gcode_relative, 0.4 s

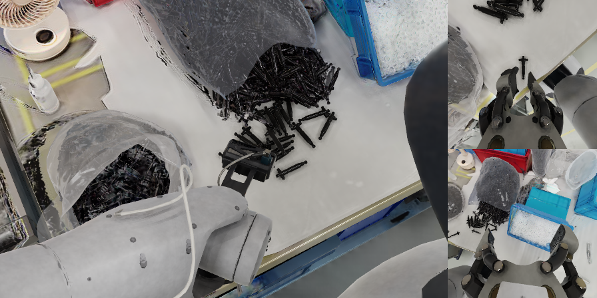R 450 -333 259, 75 24 -62, 31 -95 1, 121. L 298 71 36, 23 -26 -94, -75 -66 0, 18. Camera 91 210 843, 38 -20 -90, -47 -88 0

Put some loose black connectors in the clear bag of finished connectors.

T2 G91 G1 X-0.6 Y1.1 Z-4.7 A0.0 B0.0 C0.0 S16.4
